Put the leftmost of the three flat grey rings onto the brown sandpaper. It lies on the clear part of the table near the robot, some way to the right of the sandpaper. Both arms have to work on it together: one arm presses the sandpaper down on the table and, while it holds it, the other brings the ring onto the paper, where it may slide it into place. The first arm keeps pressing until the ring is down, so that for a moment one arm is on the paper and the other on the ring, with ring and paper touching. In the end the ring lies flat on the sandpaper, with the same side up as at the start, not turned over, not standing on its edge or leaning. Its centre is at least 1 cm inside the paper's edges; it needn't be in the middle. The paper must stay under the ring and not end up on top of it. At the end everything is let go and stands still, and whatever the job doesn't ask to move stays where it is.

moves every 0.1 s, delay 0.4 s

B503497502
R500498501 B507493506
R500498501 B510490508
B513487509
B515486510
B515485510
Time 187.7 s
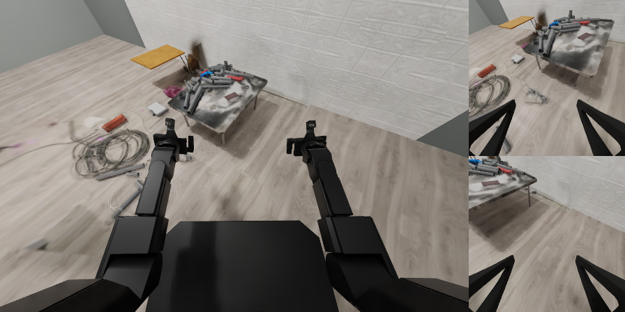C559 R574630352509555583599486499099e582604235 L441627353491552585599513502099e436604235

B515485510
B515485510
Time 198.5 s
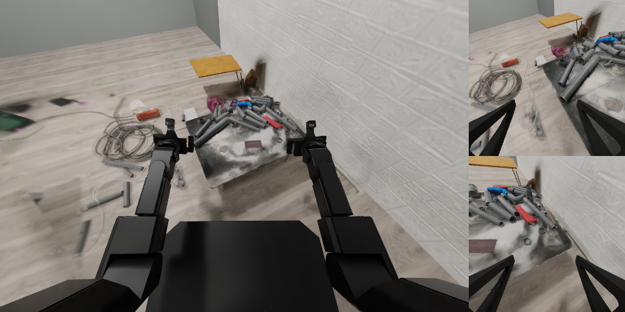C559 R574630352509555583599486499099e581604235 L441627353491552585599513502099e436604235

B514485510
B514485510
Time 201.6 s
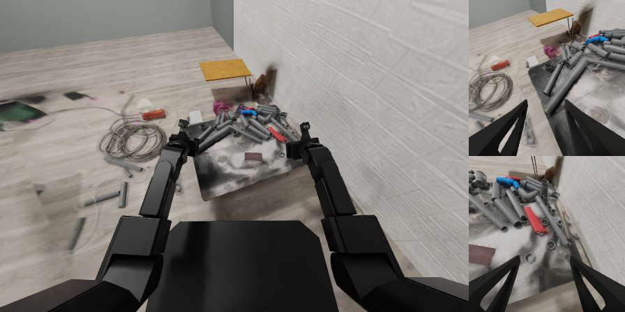C559 R569634348498568573598487515076e585603237 L458628351508556582598512482051e436605235

R496503503494492498493 L541503495498511498485
R497509501492492498493 L542502497498512498485
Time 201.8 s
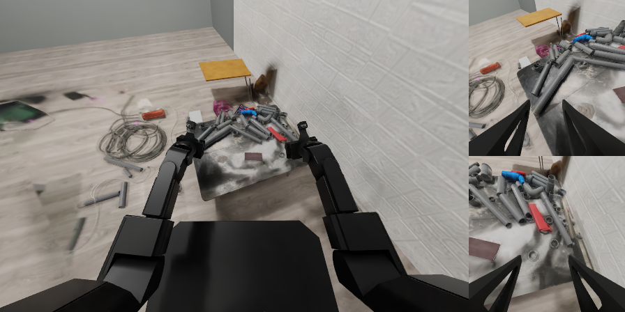C559 R567634348495571570597487520074e586603238 L464629350513558581596511476048e437605236

R498511501492493499500 L539504498498511499493
R499510503492493498492 L538508497497511499488
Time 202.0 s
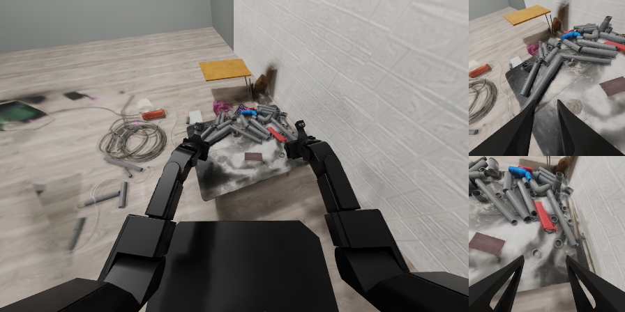C559 R565634348491574567596488526067e588602240 L471631348520560578594510468035e437605236

R500511502492492498492 L540510496496512499487
R500510503492492499500 L539510497496511498495
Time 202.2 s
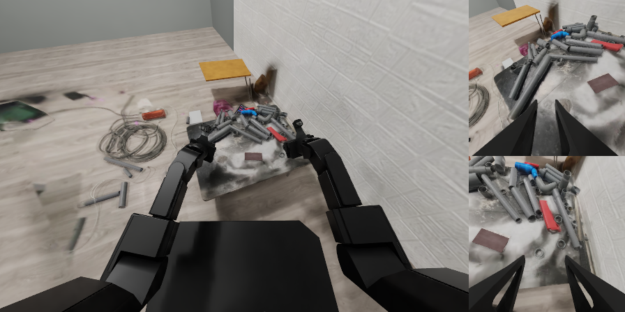C559 R563635348487578561594490534060e589601242 L481631346529560574591508458019e439605238

R503511502492493498500 L539511498497511498496
R502511503492493498500 L538515497497511499500
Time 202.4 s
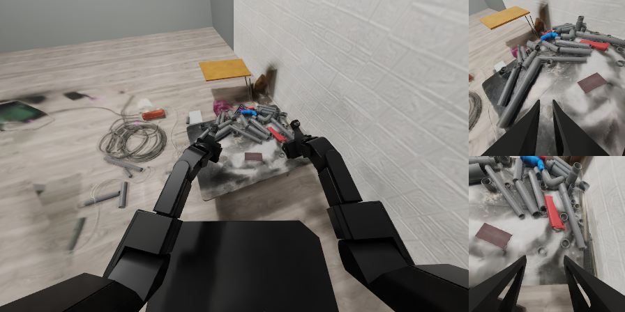C559 R562637348485580557592491538058e590600244 L486631346533561572588508453016e439605239

R502511502492493498500 L534516497496510499500
R504508503495496498500 L522511498497506500500
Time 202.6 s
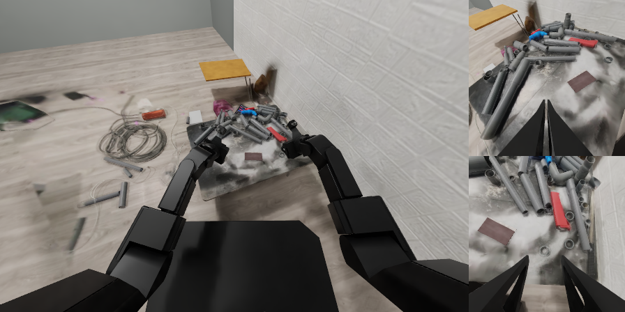C559 R561639347481584550589493545052e592599248 L495633345540563567583506445003e441604243

R505507502496497499500 L516510500498505500500
R503507501495496499500 L516512500498506499500
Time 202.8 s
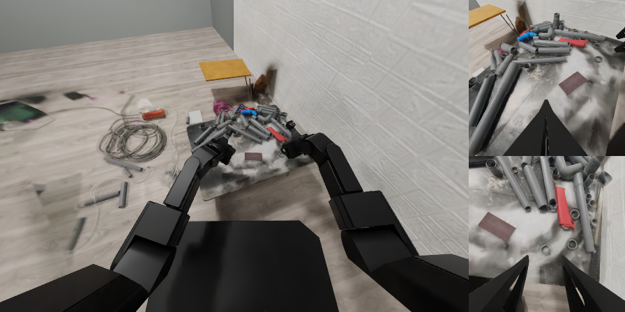C559 R560641347479587545586495550052e593597251 L502636344546563562578504438000e443604246

R504506502496497498500 L516513500498506500500
R504503504497498499500 L514511500498504500500
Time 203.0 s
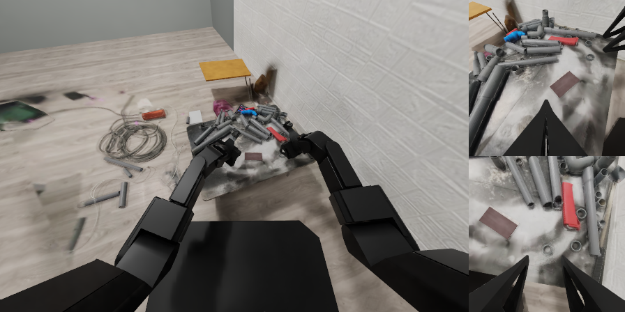C559 R560642348478588541585496553052e593596253 L507638344549565559575503434000e444604248

R504504502497498499500 L513509499498504500500
R505503502 L510506500499503500500
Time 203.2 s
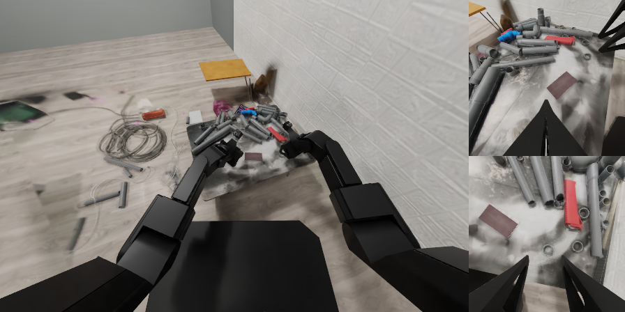C559 R560643347477589538583498555052e594596254 L508639344551564557573503432000e444603249

R505502502498499499500 L507506501499502500500
R504502501498498499500 L506507501499502499500
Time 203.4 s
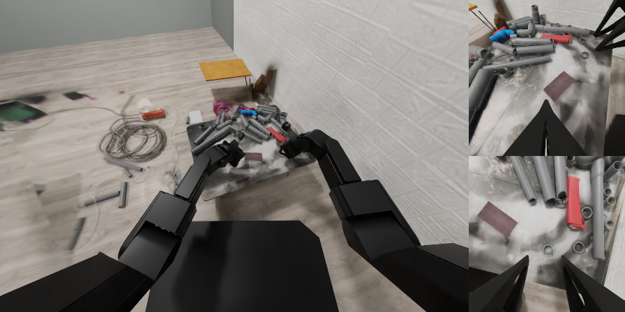C559 R560644348476590536582499557052e594595256 L511642344553565554571502429000e445603252

R505502503 L507508501499503499500
R505502502498498499500 L507508501499503500500
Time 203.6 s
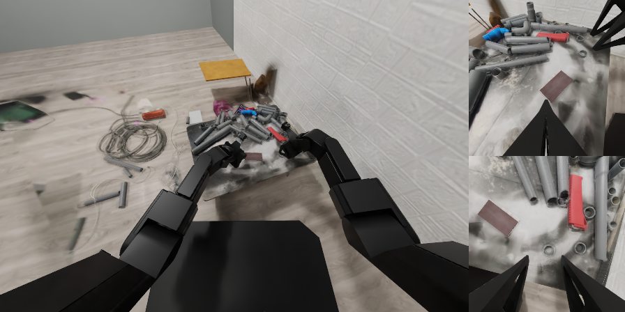C559 R560645348476591534581499558052e594595257 L512643343554565553570501428000e445602253

R504502502498498499500 L505506501
R505501503 L505503500
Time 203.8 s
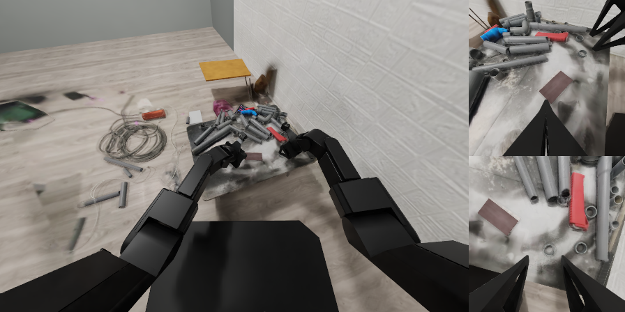C559 R560645347476591533581500559052e594594257 L513644344555565552569500427000e445602254

R505501502 L505502500e499498506
R505501501 L505501500e499498506
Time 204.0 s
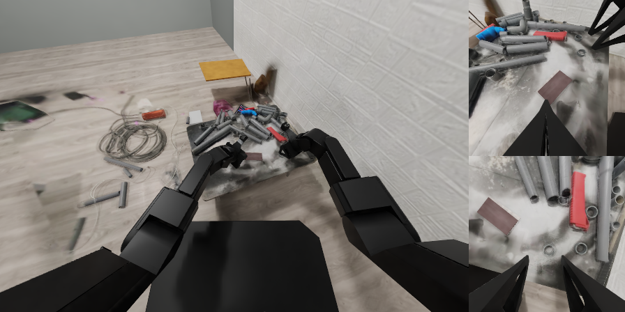C559 R560646347475591532580501560052e594594258 L514645344556565551568500426000e445602254

R505500502 L502501500
R503499502 L498501502
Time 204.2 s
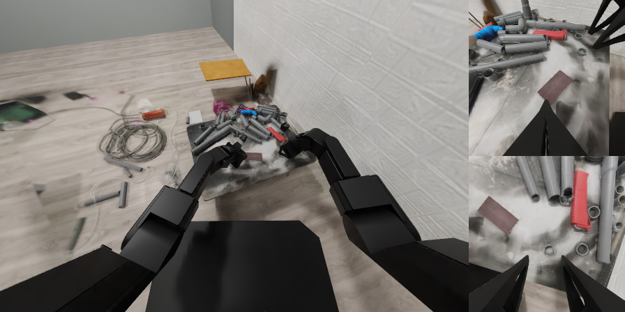C559 R560646348475592531580501561052e594594259 L514646344556565551567500426000e445602255

L498501502
L498501502
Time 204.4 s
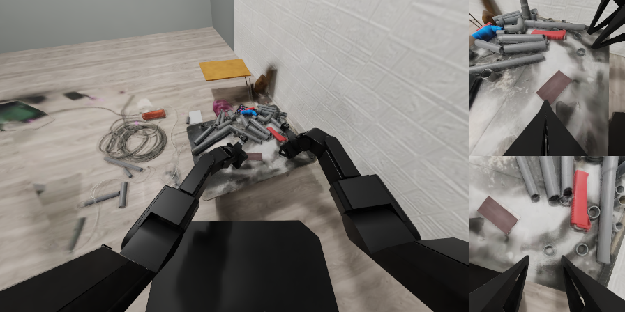C559 R560646347475592531579501561052e595593259 L516646343557565550566499425000e446601256

L498501501
L498502500
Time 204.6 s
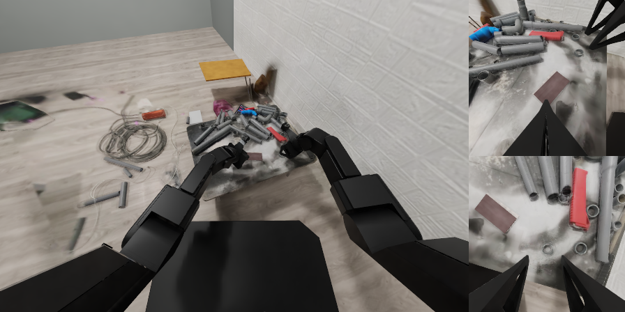C559 R561646348476592531579500561052e595593259 L516646343557565550566499425000e446601256

L499502500
hold
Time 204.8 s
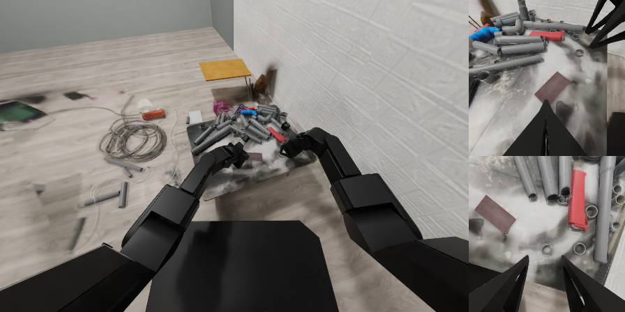C559 R561646348476592531579500561052e595593259 L516646344557565550566500425000e446601256

hold
hold
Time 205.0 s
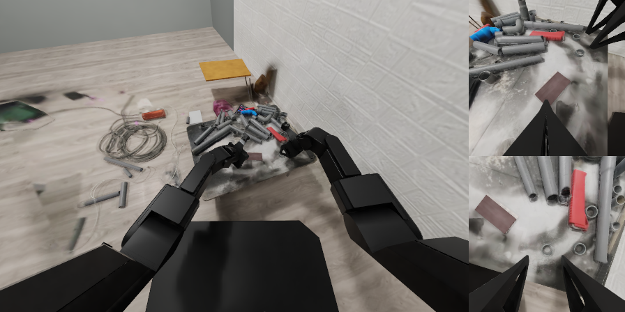C559 R561646348476592531579501561052e595593259 L515646344557565550566500425000e445601256

R500505501 L504507504500500500504
R499510503 L508514509
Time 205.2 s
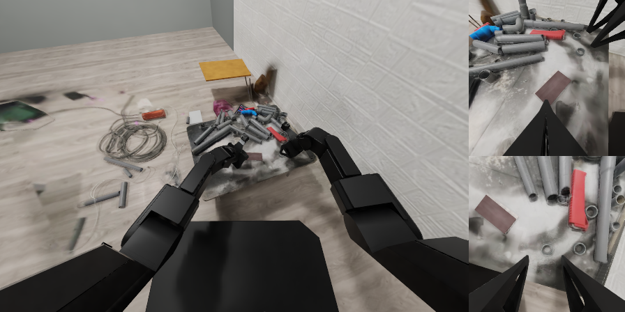C559 R561646348476592531579501561052e595593259 L515646344557566550566500425000e445601257

R500517503 L510521509
R499519504 L514521505
R497515501 L512516499
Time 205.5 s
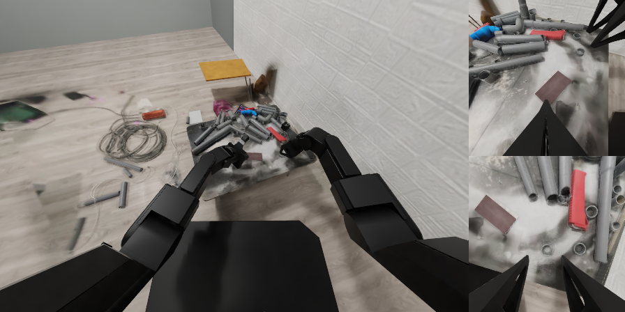C559 R561646348476592531579501561052e595593259 L515647344557565550566500425000e445601257

R496513500 L508513497
R496512502 L505509499
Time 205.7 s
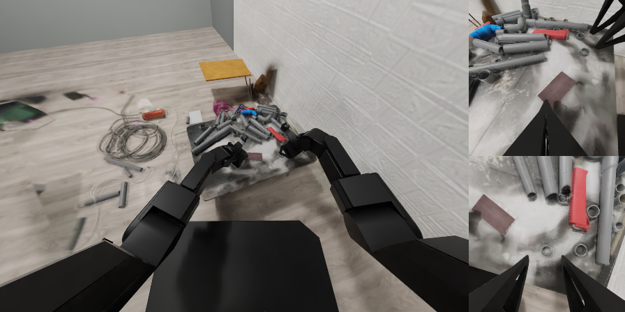C559 R561649349476592531579500561052e595593260 L516650348557564551567500426000e447600261

R496511502 L506506500
R494509501 L508504499
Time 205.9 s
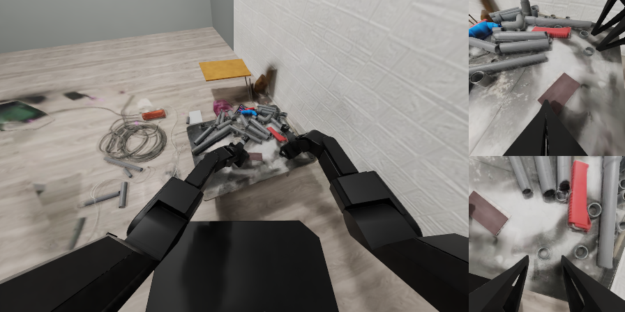C559 R562652349476592531580500560052e595592261 L517654348557565550567499426000e448599262

R493508501 L508503498
R492508501 L508503497e501498505
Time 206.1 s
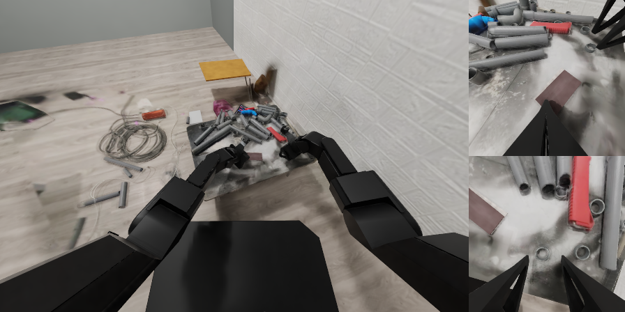C559 R563653350477592531580500560052e595592262 L517655348557565550567499426000e448599263

R491508500 L507504496e500498504
R490507500 L504506494
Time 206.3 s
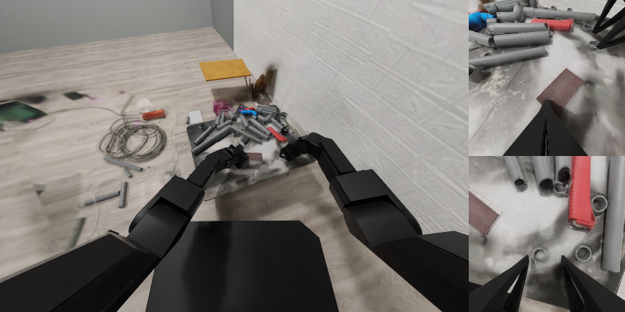C559 R564656350477592531580500560052e595591263 L517656348556565550567499426000e449598264

R489504500 L497506497
R490503500 L497507496
